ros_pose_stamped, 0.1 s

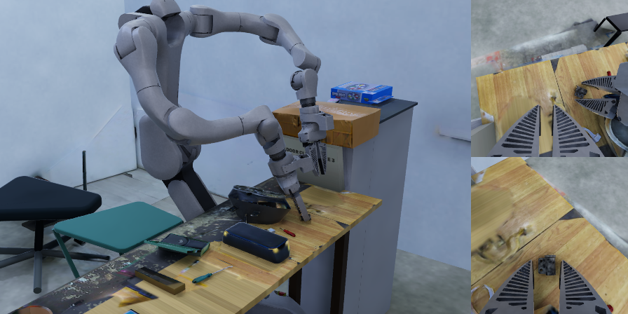R 522 -7 26, 33 20 -92, 52 -85 0, 50. L 548 115 142, 25 -17 -95, -56 -83 0, 22. Camera 882 -1666 849, -33 88 -34, 94 35 0
right_pose: {position: {x: 0.5216, y: -0.0070, z: 0.0258}, orientation: {x: -0.943, y: -0.267, z: -0.192, w: 0.054}}
right_gripper: {position: 0.0502}
left_pose: {position: {x: 0.5484, y: 0.1150, z: 0.1422}, orientation: {x: 0.945, y: -0.287, z: 0.147, w: 0.047}}
left_gripper: {position: 0.0220}

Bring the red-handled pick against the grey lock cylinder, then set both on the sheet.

right_pose: {position: {x: 0.5219, y: -0.0068, z: 0.0262}, orientation: {x: -0.942, y: -0.269, z: -0.192, w: 0.054}}
right_gripper: {position: 0.0523}
left_pose: {position: {x: 0.5484, y: 0.1149, z: 0.1422}, orientation: {x: 0.946, y: -0.287, z: 0.147, w: 0.046}}
left_gripper: {position: 0.0228}
